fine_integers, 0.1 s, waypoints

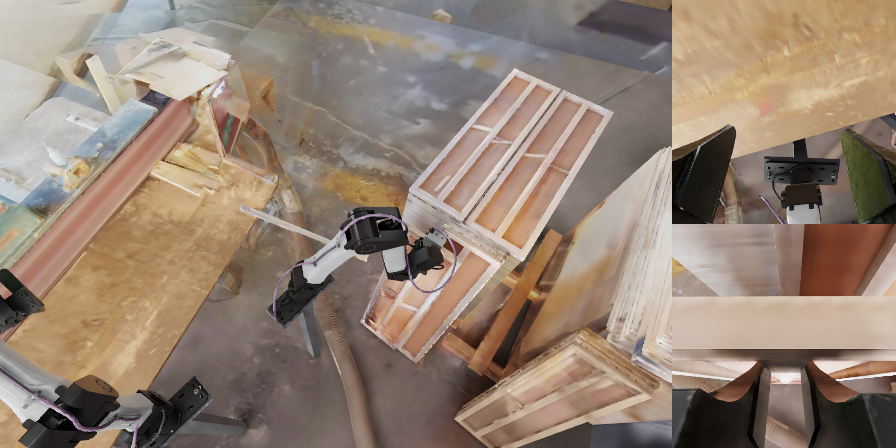R -182 -621 -67, 7 -84 -55, -100 -7 -3, 24. L 278 272 309, 50 0 -87, 1 -100 0, 87. Camera -335 -32 1060, 35 -36 -86, -72 -69 0
-18190,-62144,-6729,16825,-15887,9381,2419,27781,27175,30938,-30359,-82,-8058,8700

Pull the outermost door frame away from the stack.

-18727,-62708,-6115,16636,-15530,9228,0,27775,27173,30947,-30359,-81,-8062,8700
